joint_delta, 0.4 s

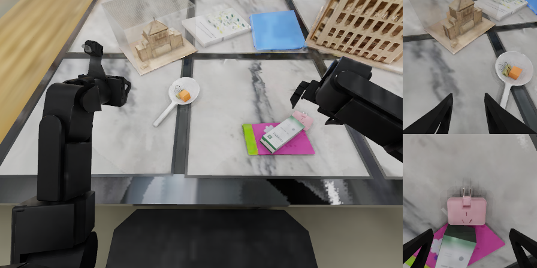R joints -41 40 56 -95 -47 -80 89, 551 -303 74, 12 -9 -99, -59 -81 0, 98. L joints 10 -14 4 108 20 -8 -64, 591 255 153, 81 -14 -56, -17 -99 0, 41. Torso joints 269. Base. Camera 220 25 515, 50 1 -86, 1 -100 -1

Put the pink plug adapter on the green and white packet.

R505494485524500522468502 L500500500500500500500501 B500500500
